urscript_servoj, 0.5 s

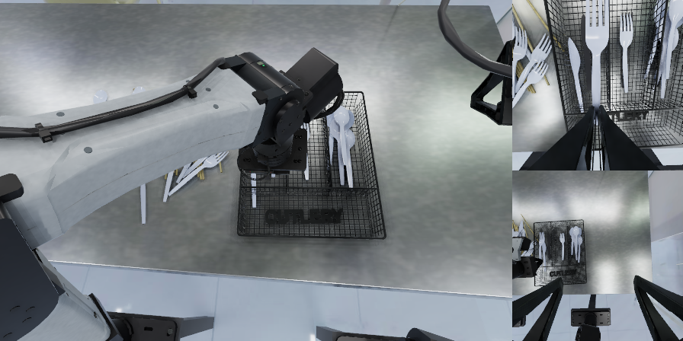R joints -13 76 98 -84 -7 -12, 271 -274 319, 49 1 -87, 1 -100 -1, 98. L joints -43 107 83 -55 -8 -43, 302 -17 94, 22 -2 -97, 1 -100 2, 8. Camera 62 -25 560, 43 8 -90, 8 -100 -5
servoj([-0.2319, 1.3225, 1.7161, -1.4642, -0.1210, -0.2090]) # right
rq_move(1) # right
servoj([-0.7462, 1.8732, 1.4491, -0.9685, -0.1348, -0.7431]) # left
rq_move(235) # left

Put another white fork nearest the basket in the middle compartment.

rq_move(0) # right
servoj([-0.7987, 2.1474, 1.7218, -1.0119, -0.1538, -0.8357]) # left
rq_move(246) # left
